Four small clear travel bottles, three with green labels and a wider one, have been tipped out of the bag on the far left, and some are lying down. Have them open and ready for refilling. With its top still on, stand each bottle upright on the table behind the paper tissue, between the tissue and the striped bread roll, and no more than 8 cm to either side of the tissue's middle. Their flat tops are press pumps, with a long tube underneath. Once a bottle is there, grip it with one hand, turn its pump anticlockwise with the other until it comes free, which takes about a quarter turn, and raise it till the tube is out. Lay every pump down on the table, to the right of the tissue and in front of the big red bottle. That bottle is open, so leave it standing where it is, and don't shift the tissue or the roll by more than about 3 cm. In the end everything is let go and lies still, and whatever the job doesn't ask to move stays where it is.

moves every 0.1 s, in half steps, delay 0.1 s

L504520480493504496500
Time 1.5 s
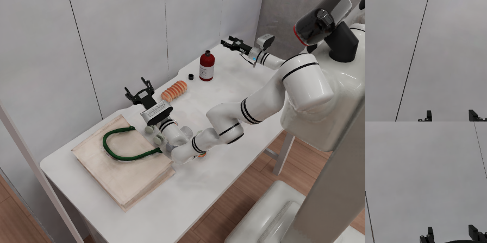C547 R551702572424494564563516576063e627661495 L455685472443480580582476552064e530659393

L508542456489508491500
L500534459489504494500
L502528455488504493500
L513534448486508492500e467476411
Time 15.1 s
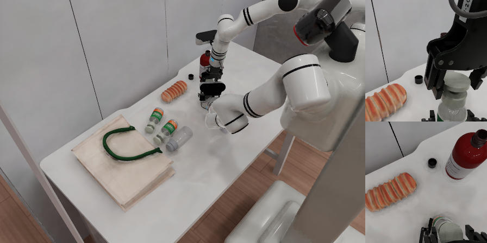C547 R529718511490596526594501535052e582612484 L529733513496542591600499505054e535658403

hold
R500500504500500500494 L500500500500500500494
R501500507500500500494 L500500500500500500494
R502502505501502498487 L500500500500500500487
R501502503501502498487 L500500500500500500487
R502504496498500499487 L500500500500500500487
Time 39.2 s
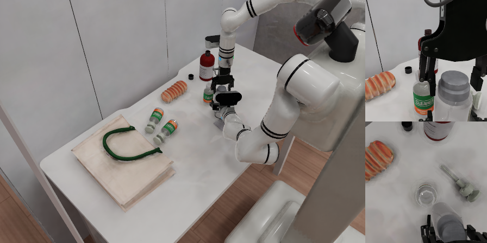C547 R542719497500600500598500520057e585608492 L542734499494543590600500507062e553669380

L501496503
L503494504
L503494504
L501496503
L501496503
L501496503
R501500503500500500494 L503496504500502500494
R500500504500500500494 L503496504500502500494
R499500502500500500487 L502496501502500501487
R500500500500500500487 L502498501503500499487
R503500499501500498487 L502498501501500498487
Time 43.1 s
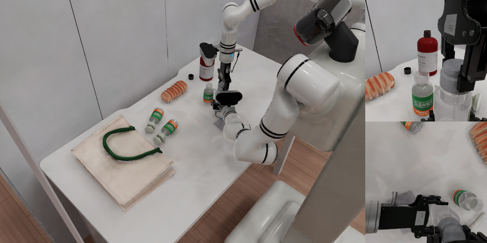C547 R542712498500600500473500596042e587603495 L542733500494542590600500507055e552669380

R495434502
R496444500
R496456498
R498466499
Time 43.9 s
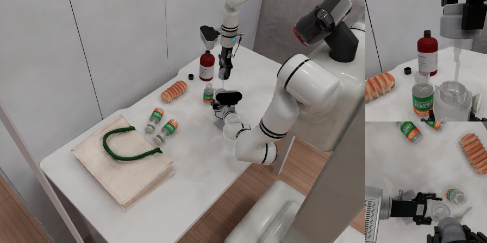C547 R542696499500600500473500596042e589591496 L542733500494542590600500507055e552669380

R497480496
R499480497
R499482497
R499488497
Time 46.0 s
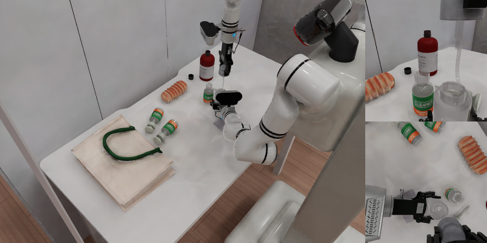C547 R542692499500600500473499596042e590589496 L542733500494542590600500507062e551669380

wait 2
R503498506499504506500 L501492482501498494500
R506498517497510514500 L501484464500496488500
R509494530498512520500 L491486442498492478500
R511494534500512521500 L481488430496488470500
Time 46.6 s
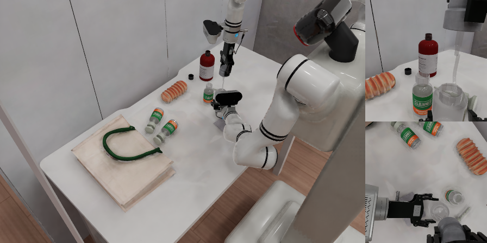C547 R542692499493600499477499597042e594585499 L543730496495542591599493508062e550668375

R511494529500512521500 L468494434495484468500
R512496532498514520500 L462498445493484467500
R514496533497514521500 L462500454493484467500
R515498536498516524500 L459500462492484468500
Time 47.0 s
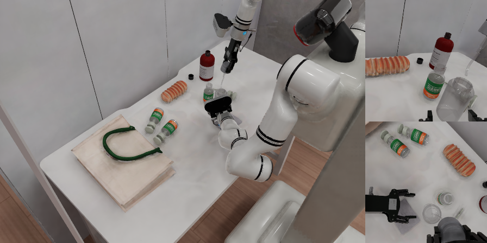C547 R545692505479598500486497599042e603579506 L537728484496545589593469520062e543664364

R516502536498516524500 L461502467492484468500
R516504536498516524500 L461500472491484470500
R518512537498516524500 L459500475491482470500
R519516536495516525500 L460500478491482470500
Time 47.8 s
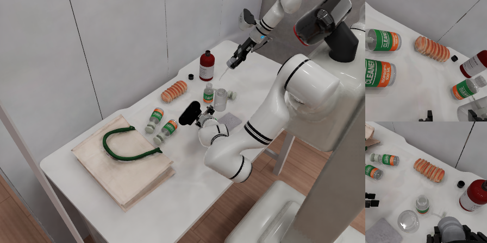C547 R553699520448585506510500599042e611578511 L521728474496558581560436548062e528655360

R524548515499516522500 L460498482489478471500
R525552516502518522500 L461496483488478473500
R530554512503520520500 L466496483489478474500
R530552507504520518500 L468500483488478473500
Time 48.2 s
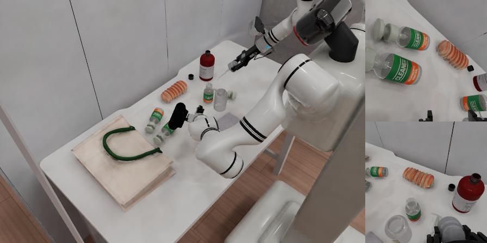C547 R556707525435575514522501598042e607592515 L513728470496565576536430562062e523650360

R532552504506520517500 L468500483488478473500
R530550500506520517500 L468498484488478473500
R527548497505520519500 L468498484488476473500
R529548498508520518500 L465496485489476474500
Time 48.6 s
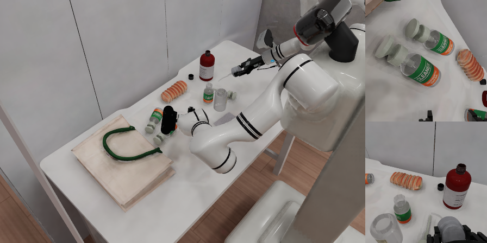C547 R561715527428564527535499594042e608612517 L506728467498572570509431572062e519647362

R528548495508520518500 L469498485488476475500
R527548492506518517500 L468498483487476474500
R523548492506516517500 L471496486488476475500
R521546491507516516500 L469496485489474474500
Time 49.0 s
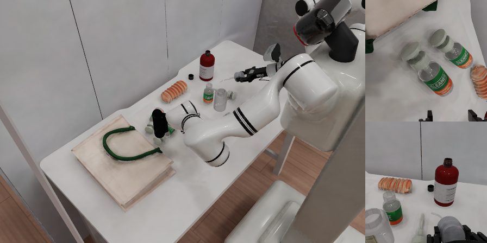C547 R565723527424551541547499588042e615634514 L499727463500578563483438577062e515644364

R516548488507514516500 L473496487488474475500
R511550488506510515500 L473496487488472475500
R511544488501506510500 L474494490489476478500
R509536487500504504500 L473496487489474478500
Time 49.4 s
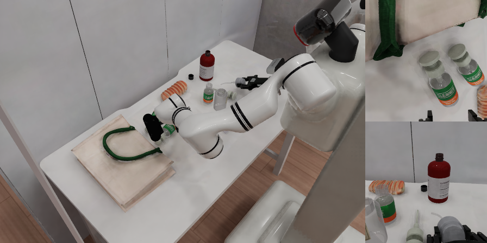C547 R567731527423540550554499584042e621649507 L494727461503582558459448575062e512641367

R511526488 L475494488489472478500
R513520489 L477496487489474478500
R511514492 L485496494493486487500
R511510492 L489496496494486490500
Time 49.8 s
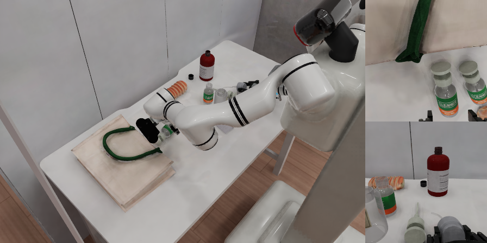C547 R569736525423538551555500583042e625655502 L488726458506586551437463568062e509638372

R512510491 L489496494493482487500
R514510492 L485496494493484487500
R511508492 L490496497495490493500
R511508492 L494498499495490493500
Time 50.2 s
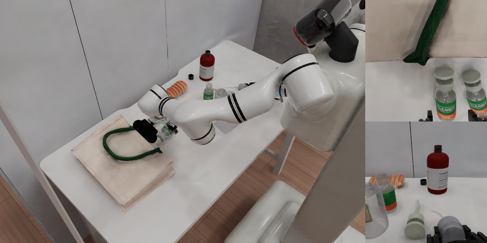C547 R570737524423539551555500583042e626656501 L486726456507587548427472562062e508637375

R512508491 L493498496496490491500
R515508490 L492498493494488490500
R511508492e519506499 L496498498497492494500
R507508495e515504502
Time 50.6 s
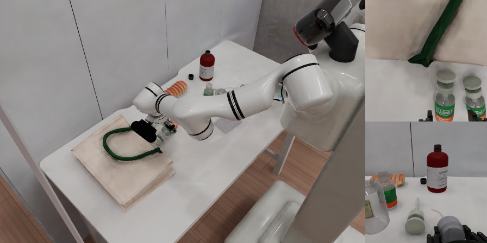C547 R572738523423538551555500583042e627657500 L484725455509589546421478557062e507636377

R506508497
R505508498
R505508498
R505506498
R505506498
R505506498
R504506497
R504506497
R503506499
R503506499
R504506497
R504506497
R503506499498500499515 L502518513
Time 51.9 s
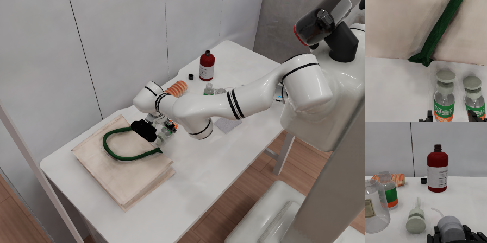C547 R572738522423538551555500583042e629658500 L484725455509589545420479556062e507636378

R503506499498500499515 L505536523
R503502499500500500511 L511540529
R502500501 L509534525
L505528519
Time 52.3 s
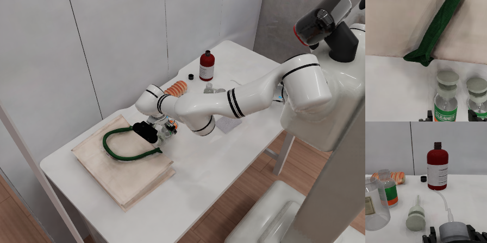C547 R573739522423539551555500583056e629658500 L484732459509589545420479556062e509639384

L505520516
L506516515
L503514511
L503514511
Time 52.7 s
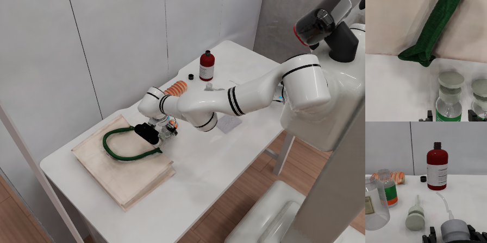C547 R573739522423539551555500583056e629658500 L485736461509589545420479556062e511641389

Re511498506 L501508507
Re512498507 L502506508
R503500506 L501510507
R503500506 L502512508
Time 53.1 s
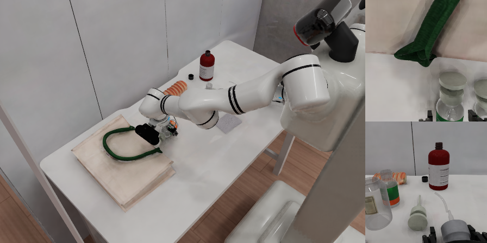C547 R573739521423539550555501584056e631658500 L485738462509589545420479556062e512641391

R502498505 L502506508
L502500505
R500500504
hold
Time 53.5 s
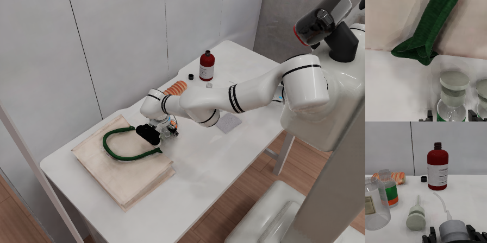C547 R573739522423539551555501583056e631658500 L486739463509589545420480556062e512642393

hold
hold
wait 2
R502498501501500498495 L498500499500498500460
R502498501501500498495 L498500499500498500460
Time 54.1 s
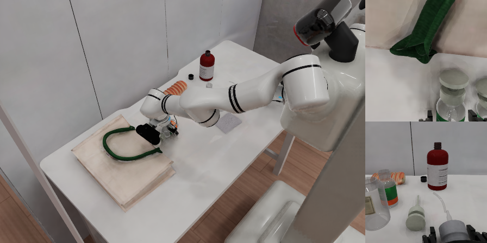C547 R573739522423539551555500583056e631658500 L486739464509588546420479556056e512642393

L497500496500500500460
R498498504 L497500496499500502460
L497500496499500502460
L497500496500500500460
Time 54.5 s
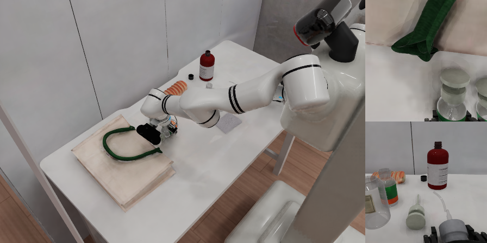C547 R573739522423539551555500583052e631658501 L486739464509588546420479556045e512642392

L496484498502508508490
L498466499503516515490
L503464499505522523490
L503470499505524528490
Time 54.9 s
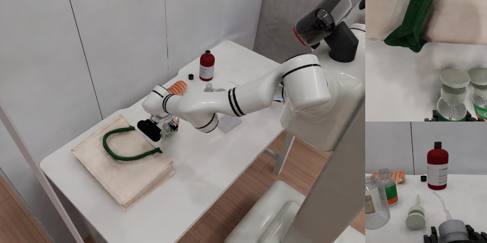C547 R573739522423539551555500583052e631658501 L487735465506588547426472562045e511641387

L509476505505526528490
L509478509507528529490
L511484513508528527490
L513490514508526527490
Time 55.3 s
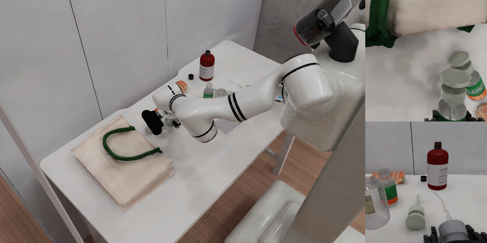C547 R573739522423539551555500583052e631658501 L490730467499586551447456573045e510640379

L515492515508526527490
L515494518508528527490
L513496518508528527490
Re511500504 L516496520508526527490
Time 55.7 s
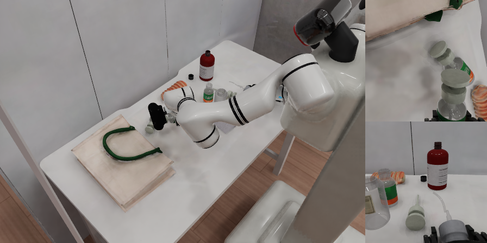C547 R573739522423539551555500583052e631658501 L493728471493582557472444578045e511641376

Re511500504 L522498521508526527490
R508504502 L523498524509528525490
R506502501 L523500524509528525490e509510496
R504502500 L521498523511526526490
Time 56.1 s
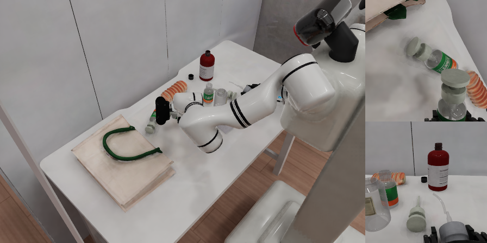C547 R572739522423539551555500583052e632657502 L497727475489577563500437577045e513644374

R504480502492496498500 L523496524510528528490
R502458501485494498500 L526498523508528527490
R490440515480490498500 L529498523508526527490
R480438519473486494500 L527498522508526527490
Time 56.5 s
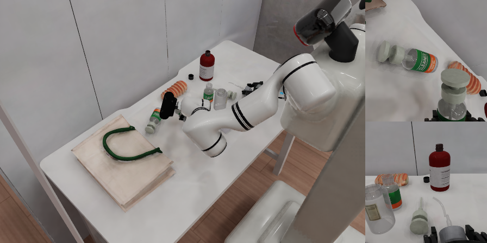C547 R572734521422544545552507585052e630650508 L501727480487570570528435571045e515647373

R470444522473484492500 L527498522509526525490
R461450524473486492500 L526498523510526528490
R456458521470488488500 L527498522510526528490
R452458521471488486500 L529498523508526527490
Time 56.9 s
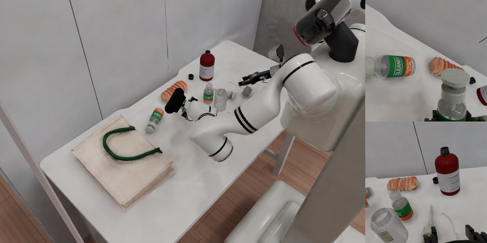C547 R566725523421556526545524586052e624629520 L506726484487563577554440559045e519651373

R445458517473492483500 L525498521508524527490
R443460512474494481500 L527498522508524527490
R436458499477498480500 L528500520509524525490
R437460497482502479500 L528498520507524524490
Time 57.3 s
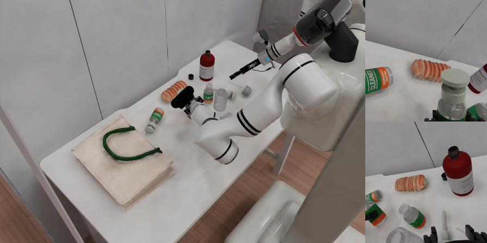C547 R555718524429570508546538580052e617608522 L510725489489556582575450544045e523654373

R453470495490500485500 L520500513505516516490
R457472495494504485500 L517498514506514515490
R457476487494510478500 L517500514505518519490
R442466484495508484500 L517500514505516516490
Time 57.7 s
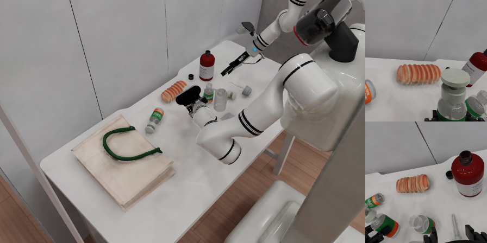C547 R546713522439579504555539574052e611596518 L514726491493552585586460532045e525656374

R447470475497510480500 L519502515505518519490
R455478470500514475500 L523502517508522523490
R452476467501510482500 L519500515506516517490
R458480461503510481500 L520504518505518519490
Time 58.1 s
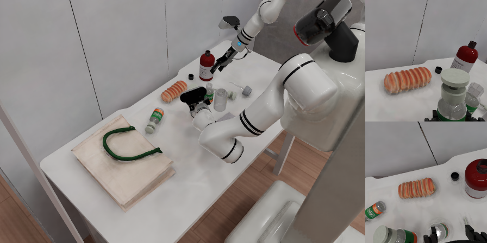C547 R534706517451587507566532567052e601589508 L517727493497548588594473518045e527658376

R463486455504518472500 L523508520507524524490
R457488442507516474500 L523516520508526527490
R464494446508514477500 L523520520507524524490
R489504466506506485500 L517512514504516514490
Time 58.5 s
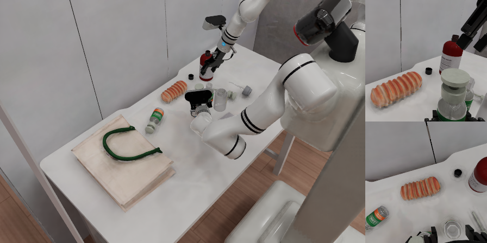C547 R526703509467593515579519558052e590587493 L520730496503544590600490502045e529660381

R490506469504506489500 L514510512504512509490
R494508474505512487500 L505516507503510511490
R489504471507510488500 L509518505502508508490
R498506483505504491500 L510504508503506504490
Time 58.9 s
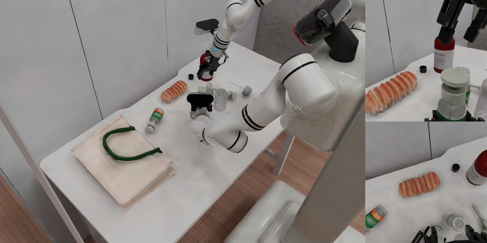C547 R523703504476595520584510553052e584592484 L521734497506543590600499494045e531661387

R501508487503504495500 L508498507
R503508486503506495500 L504496505
R502508485506504494500
R501508487506504494500
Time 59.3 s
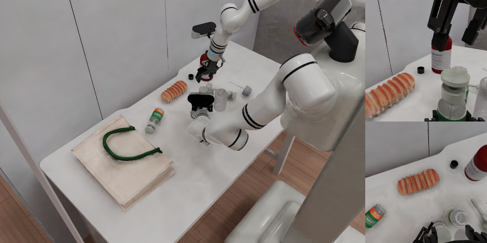C547 R522704500481595523586505550052e581596478 L522734498507543590600500492045e532661388

R501508487505506496500
R502508488505506496500
R503506490503504495500
R503504495
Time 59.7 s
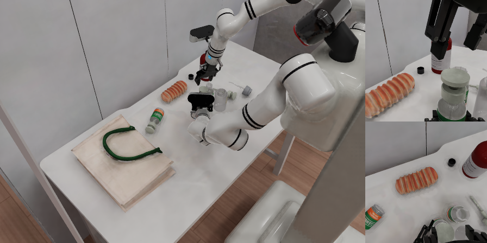C547 R522705498484595527588501547052e580599474 L522734498507542590600500492045e532661388

R504504500
R505504503
R505504503
R505504503
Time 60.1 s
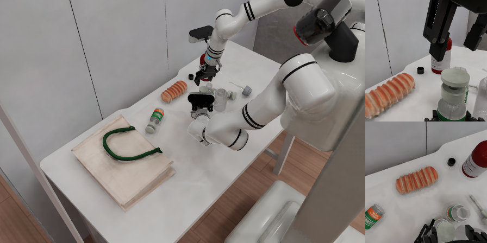C547 R522705497485595527588501547052e580601473 L522734498507542590600500492045e532661388

R505504503
R504504502
R504504502
R505504503
R505502503
R505502503
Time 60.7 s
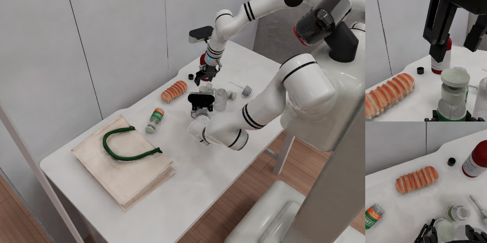C547 R522705497485595527588501547052e580601473 L523734498507542590600500492045e532661388

R504502502
R503502504
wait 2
R503500504
R503500504
R500518500 L500500500500500500514
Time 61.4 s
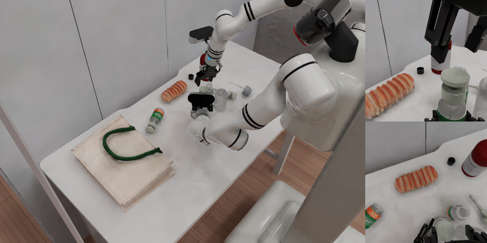C547 R522705497485595527588500547052e580601473 L523734498507542590600500492045e532661388

R497534496 L500500500500500500511
R505530496 L500500500500500500509
R508528498
R504526502
